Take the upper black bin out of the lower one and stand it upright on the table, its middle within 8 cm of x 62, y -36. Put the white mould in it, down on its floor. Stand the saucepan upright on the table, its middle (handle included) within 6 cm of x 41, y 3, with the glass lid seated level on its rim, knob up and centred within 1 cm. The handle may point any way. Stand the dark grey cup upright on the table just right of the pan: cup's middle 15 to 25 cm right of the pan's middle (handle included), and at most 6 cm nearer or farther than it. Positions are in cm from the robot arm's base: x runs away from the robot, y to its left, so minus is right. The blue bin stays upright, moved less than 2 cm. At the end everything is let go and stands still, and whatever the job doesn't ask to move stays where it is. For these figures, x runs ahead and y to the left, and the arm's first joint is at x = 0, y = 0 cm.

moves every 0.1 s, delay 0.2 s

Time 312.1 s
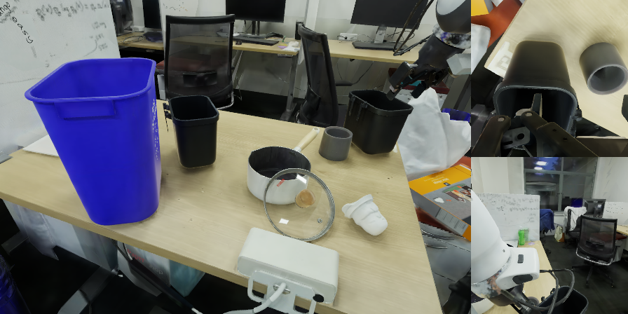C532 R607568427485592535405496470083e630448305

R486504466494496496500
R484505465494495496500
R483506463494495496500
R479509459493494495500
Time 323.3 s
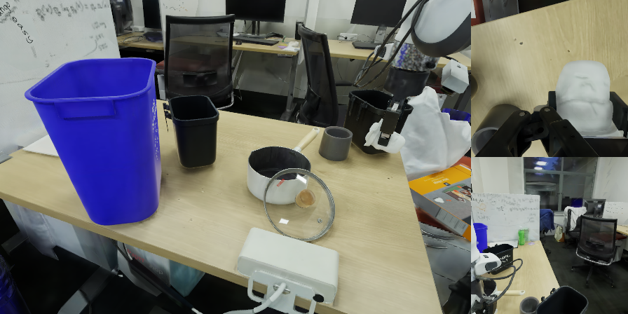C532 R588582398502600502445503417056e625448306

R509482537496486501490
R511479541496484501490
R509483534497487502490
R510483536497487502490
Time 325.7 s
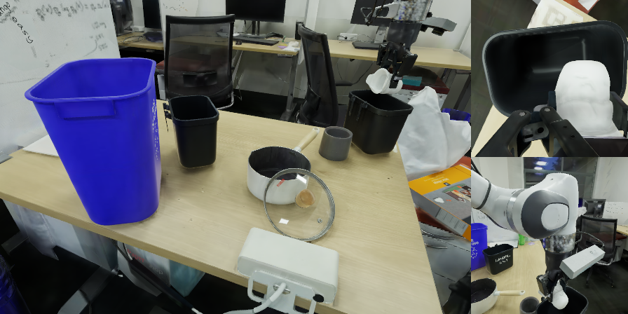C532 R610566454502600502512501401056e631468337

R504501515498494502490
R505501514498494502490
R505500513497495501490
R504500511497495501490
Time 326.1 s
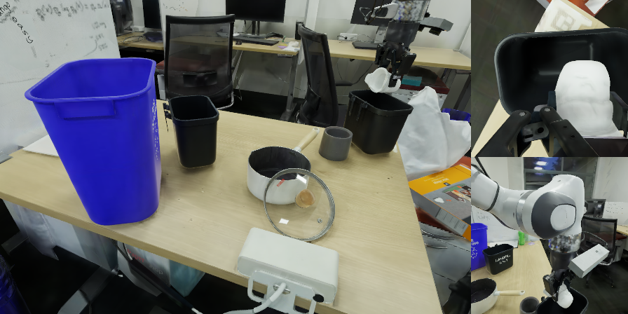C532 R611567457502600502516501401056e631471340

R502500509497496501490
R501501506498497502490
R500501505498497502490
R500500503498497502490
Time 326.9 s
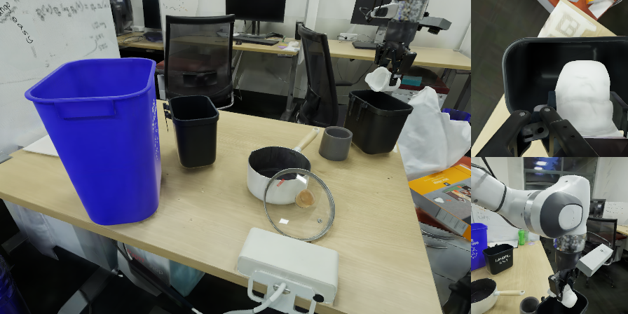C532 R613567460502600500520500402056e632474343

R496500501
R496500499
R497499498
R499499498
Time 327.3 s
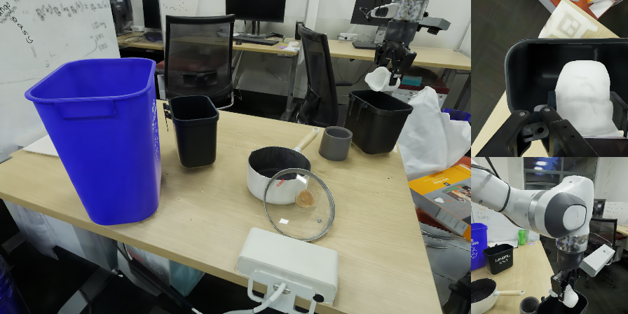C532 R613567461501600499521499402056e632475344

hold
R501499498
R501499498
hold
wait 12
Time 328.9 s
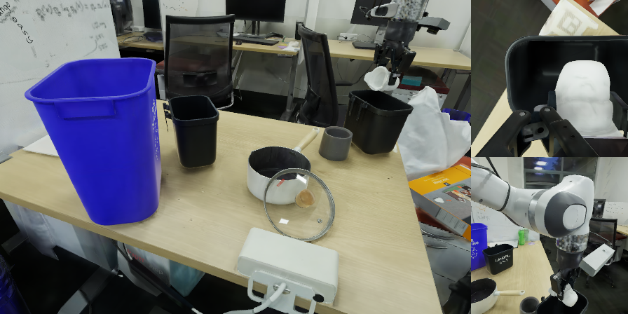C532 R612567461500600499521499402056e632475344

hold
hold
hold
hold
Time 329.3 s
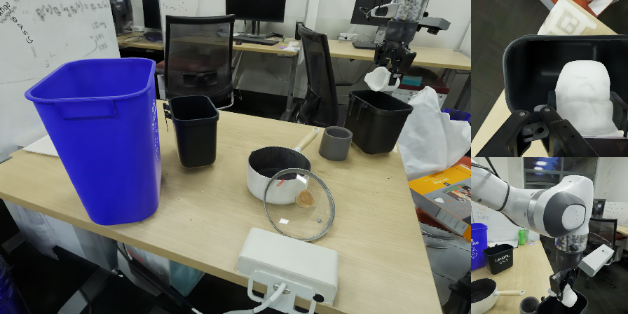C532 R612567460500600499521499402056e632475344

R501511502
R501521502
R500535503
R500546506
R500543508
R500547509
R501548510
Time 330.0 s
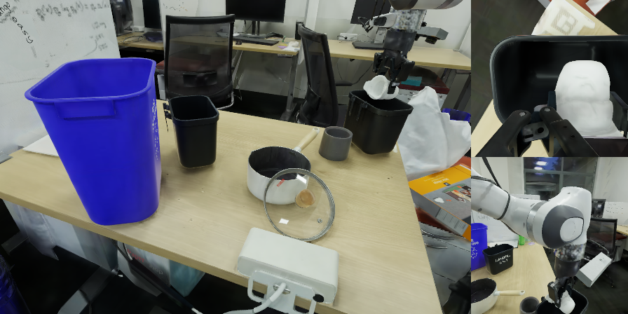C532 R612574458500600497521497402056e632476345

R501543510
R501546510503499499490
R501548510503499498490
R501544510503499498490
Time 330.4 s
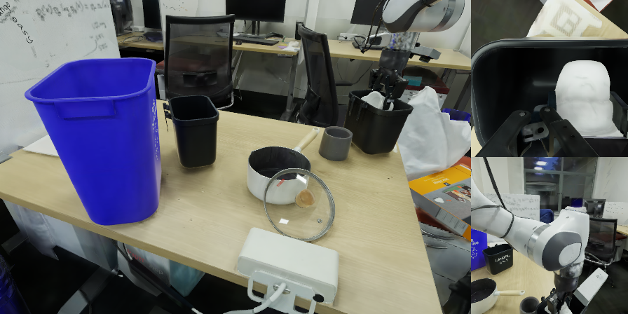C532 R612587458499600497521497402056e633480347

R501544510502499498490
R501541511502499498490
R501538511503499497490
R501530512503499497490
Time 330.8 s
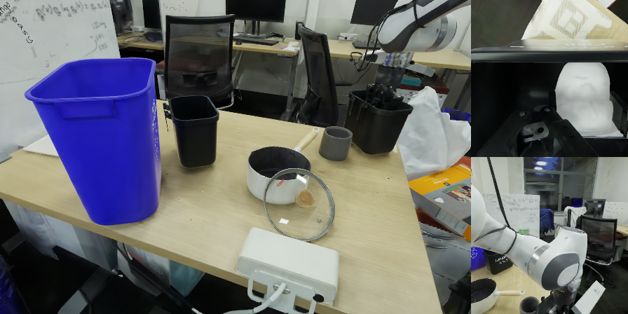C532 R612599457498600497521497402056e633484350

R500526513503499497490
R500522513503499497490
R500520513503499497490
R500516513503499497490
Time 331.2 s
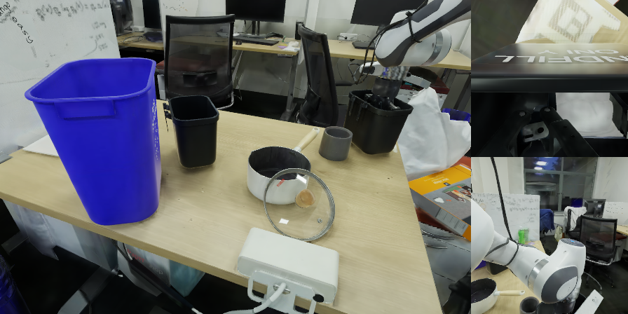C532 R613606457498600497521497402056e633488352

R500515513503499497490
R500515514503499497490
R500516514503499497490
R500518514503500497490
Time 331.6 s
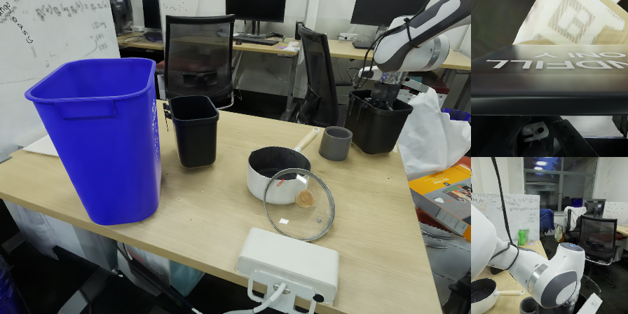C532 R612609457498600497521497402056e633489353

R500517514503500497490
R500514514503499497490
R500511515503499497490
R500509515503499497490
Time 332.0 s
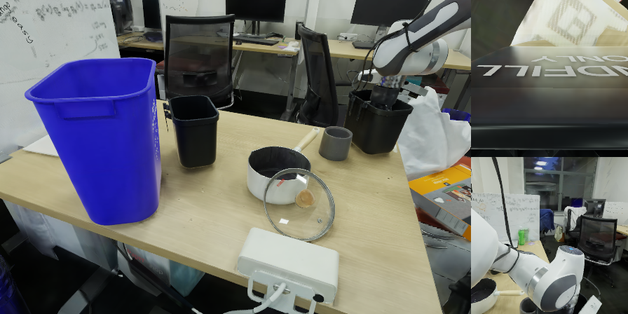C532 R613612457498600497521497402056e633490353

R500507515503499497490
R500507515503499497490
R499507513502500498490
R499506510
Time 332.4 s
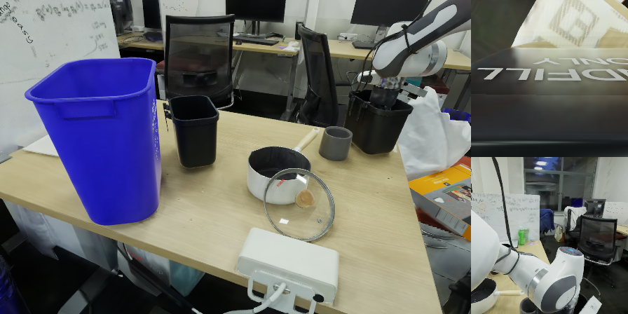C532 R613613458499600498521498402056e633491354

R500503506
R501501503
hold
R501501498
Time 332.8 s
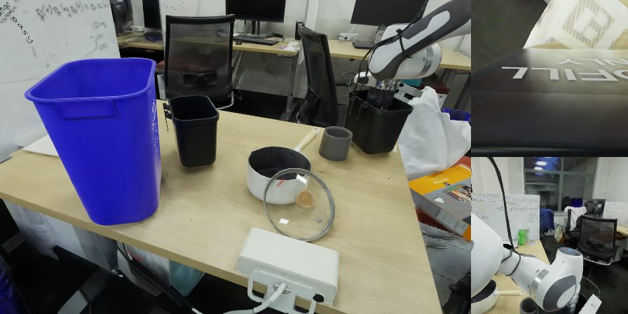C532 R612614461500600500522499402056e632494355

R501501497
R501501497
R501501497
R501501497
R501501497
R501501497
R501501497
R501501497
R501501497
R501501497
R501501497
R501501497
R500501497
R500500499500500500515
R500499501500500500515
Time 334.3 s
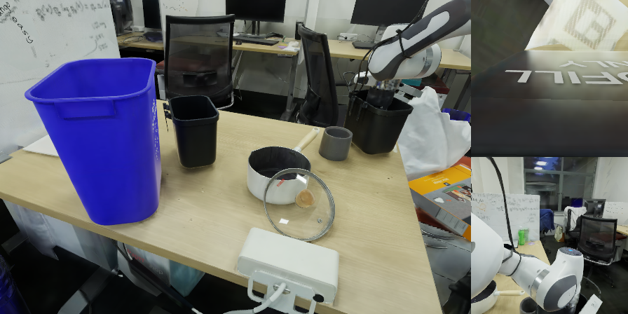C532 R612614461500600500521500402056e632495355

R500499501500500500515
R500498502500500500508
R498484504
R497471505
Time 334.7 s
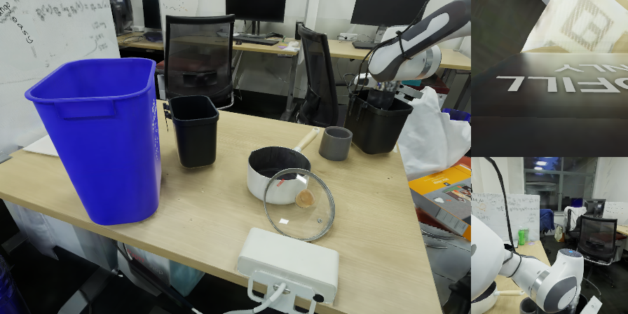C532 R613616460501600499521498402071e632495355

R497448505
R497429504
R496414502
R494429500
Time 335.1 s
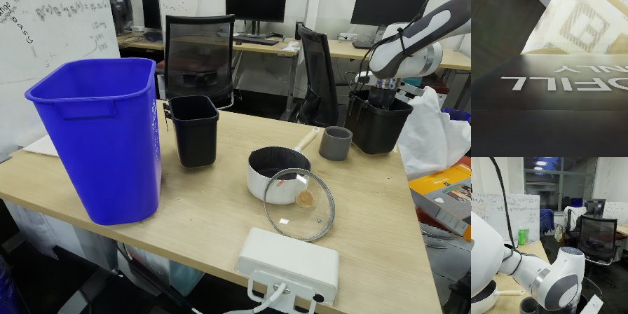C532 R614612461501600498521498402070e632493354

R493429498
R493429496
R492423495
R482425489501504503500
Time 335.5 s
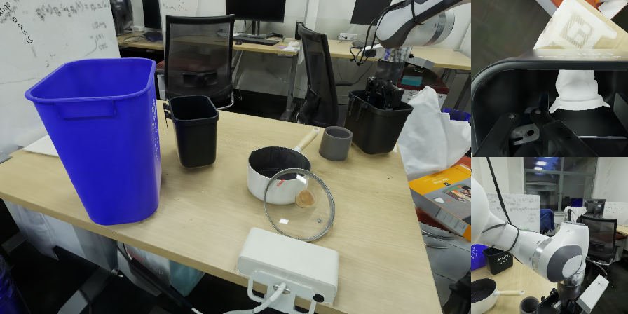C532 R614592462503600499521498402070e632484350

R471431484501508503500
R459452477501512503471
R452471472501515502470
R450486468501516502473
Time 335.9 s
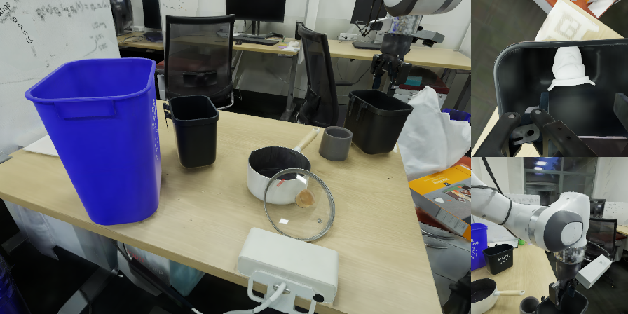C532 R612574460503600499516498401069e631477345

R451495467501518502484
R453499469502518502494
R458499473503518502500
R461503474504518502500
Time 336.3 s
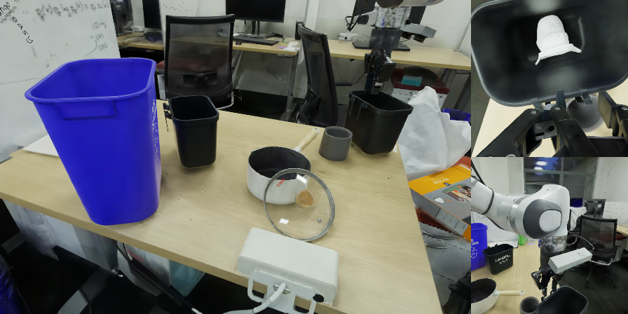C532 R598572452503600496499496400040e627472341

R462507476504519502500
R465509477504518502500
R467512479504517502500
R471512482504515502500
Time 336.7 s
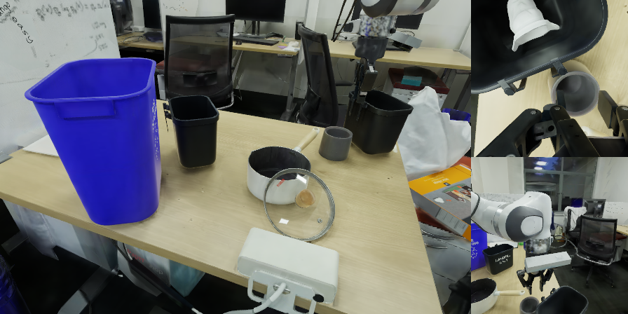C532 R587577444502600496481496402040e623470338

R475510485504514502500
R478507488504512502500
R482502492504509502500
R484500495504507502500
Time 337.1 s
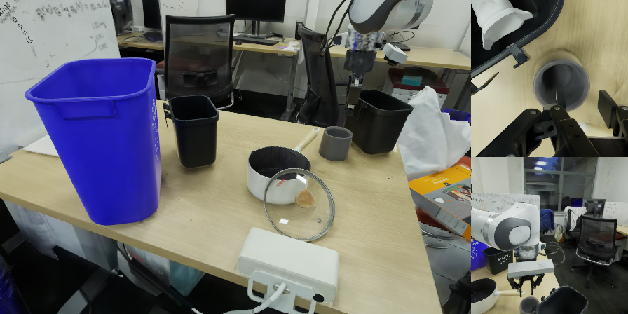C532 R580584439503600496466497406040e619469337

R485498497504506503500
R486498498504506503500
R486498499504505503500
R487498499503504502500
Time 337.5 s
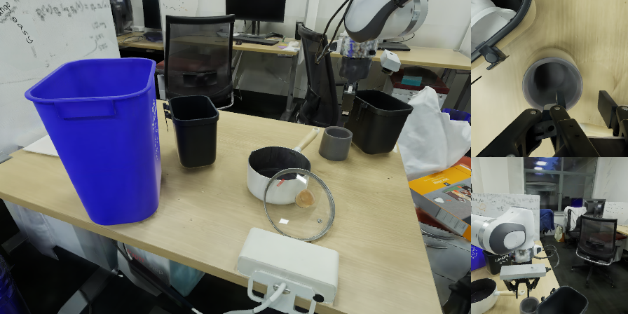C532 R577587436503600496459498409040e618470337

R486498499503504502500
R485498500503504503500
R487497501504503503500
R489496503504502503500
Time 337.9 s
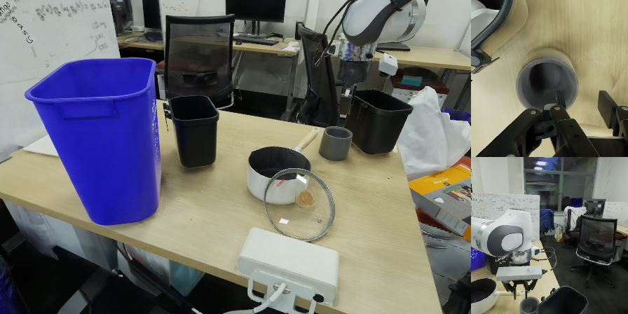C532 R576589435503600496455498411040e617470337

R491494504504501503500
R491493504503501503500
R491493504503501503500
R491493504503500503500
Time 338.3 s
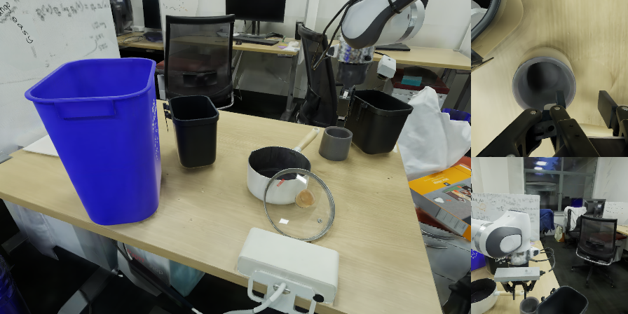C532 R575590434503600496454498411040e617470337

R492493503503500502500
R495494501
R498494499
R501495498
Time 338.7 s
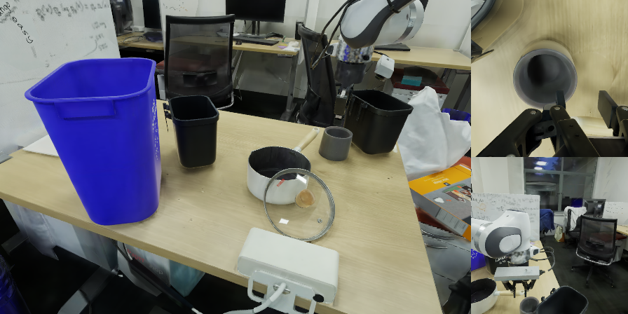C532 R573589435501600498453499412040e616470337

R502497498
R502499498
R501500498
hold
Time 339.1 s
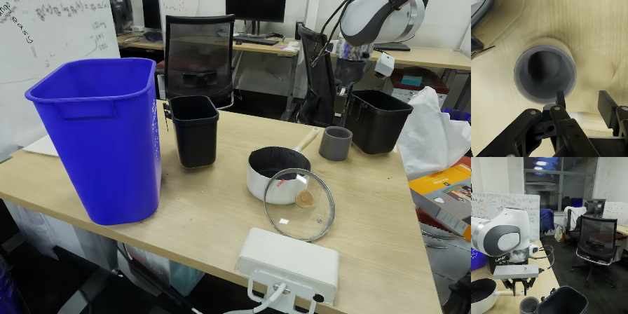C532 R573588435500600499453500412040e616469336

hold
hold
hold
hold
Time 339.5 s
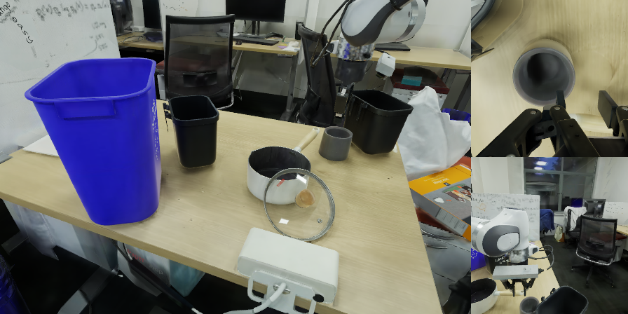C532 R573588435500600499453500412040e616469336

R501509501
R502517502
R504530502
R505538504
R504536505
R502534505
R501530506
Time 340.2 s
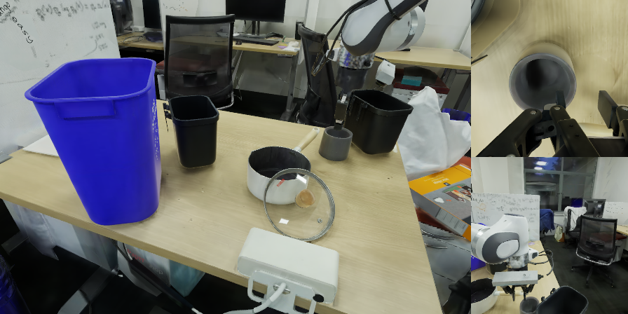C532 R574594434500600499453499412040e616470337

R500526506
R500521506
R500518506
R500516506
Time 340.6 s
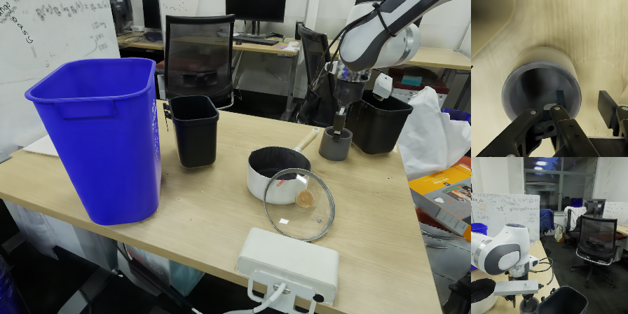C532 R574601434500600499453499412040e615473340

R500516506
R500516506
R500516507
R500516507
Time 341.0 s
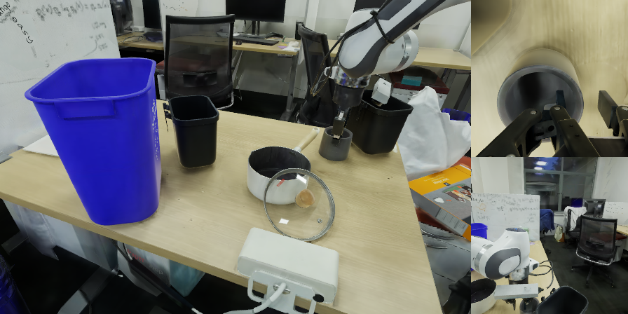C532 R574605434499600499453499412040e615475341

R500513507
R499511507
R499508507
R499507507
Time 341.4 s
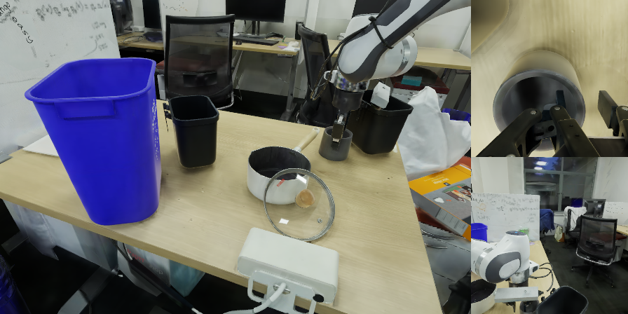C532 R575607434499600499453499412040e615476342

R499506507
R499506507
R499506507
R499505507
R500503505
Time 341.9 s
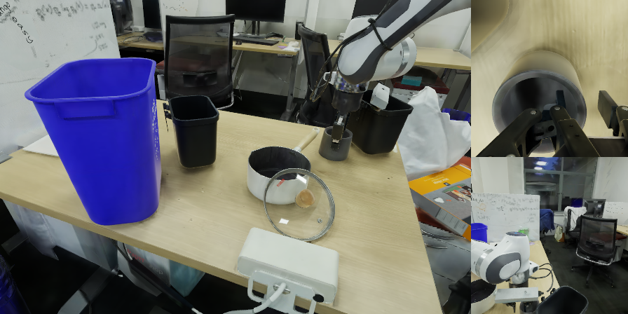C532 R575608434500600499453499412040e615477342

R500501503
hold
hold
R501498499
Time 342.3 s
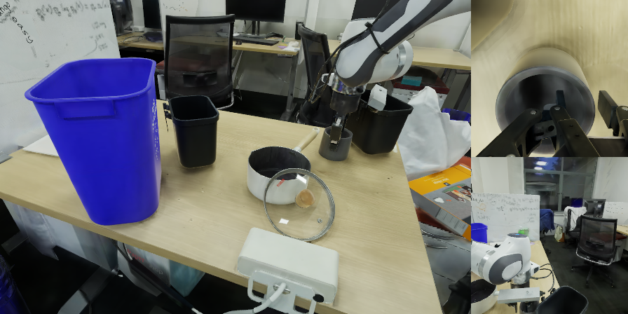C532 R574609436500600499454500411040e614478343

R501499498
R501499498
R501499497
R501499497
R501499497
R501499497
R501499497
R501499498
R500499498
R500499499
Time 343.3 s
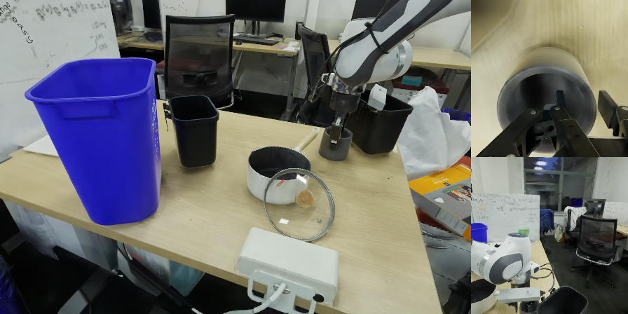C532 R574609436500600499454500411040e614478343

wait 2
R500498499500500500460
R500498499500500500460
R500498499500500500463
R500499499500500500473
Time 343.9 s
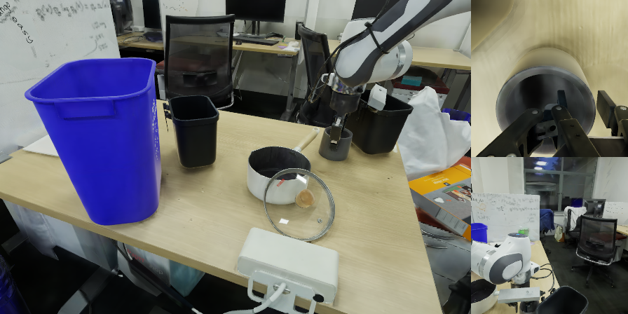C532 R574609436500600499454499411033e614478343

R500499499500500500484
R501499500500500500484
R501499500500500500484
hold
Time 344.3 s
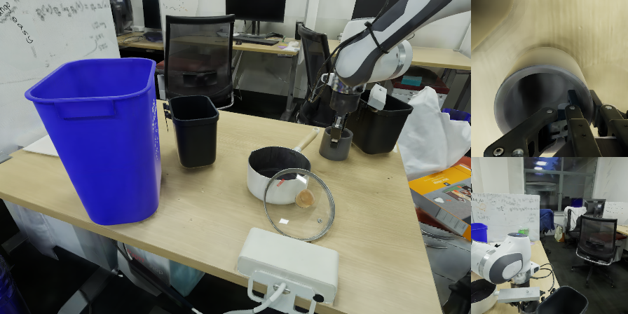C532 R574609436500600499454499411016e614478343

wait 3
R501489499
R500478499
R504472489500506500490
R507469479500511500490
R511478465500518500490
R514486454500522501490
